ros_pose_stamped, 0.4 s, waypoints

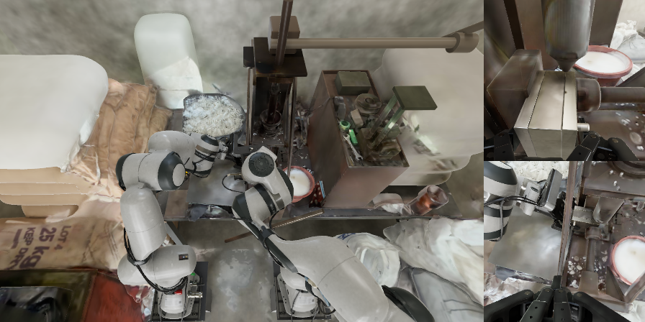R 323 -47 381, 41 6 -91, 11 -99 -1, 1. L 554 -74 144, -2 -87 -50, -100 2 1, 74. Camera -171 -8 1266, 54 -1 -84, -1 -100 0
right_pose: {position: {x: 0.3229, y: -0.0473, z: 0.3807}, orientation: {x: -0.976, y: -0.054, z: -0.210, w: 0.017}}
right_gripper: {position: 0.0005}
left_pose: {position: {x: 0.5541, y: -0.0739, z: 0.1439}, orientation: {x: 0.606, y: -0.619, z: 0.347, w: 0.360}}
left_gripper: {position: 0.0741}

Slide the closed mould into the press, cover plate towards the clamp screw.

right_pose: {position: {x: 0.3194, y: -0.1305, z: 0.3818}, orientation: {x: -0.971, y: -0.036, z: -0.235, w: 0.006}}
right_gripper: {position: 0.0004}
left_pose: {position: {x: 0.5550, y: -0.0360, z: 0.1481}, orientation: {x: 0.611, y: -0.614, z: 0.354, w: 0.353}}
